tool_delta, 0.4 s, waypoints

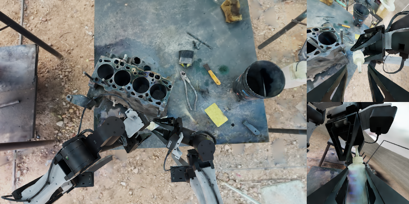R 1 635 24, -94 -11 31, 32 -55 77, 35. L -34 623 9, 70 68 22, 54 -30 -79, 48. Camera 981, 0 99 17, 100 0 0

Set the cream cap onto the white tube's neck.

R498503500498499500489 L515502434500512501501
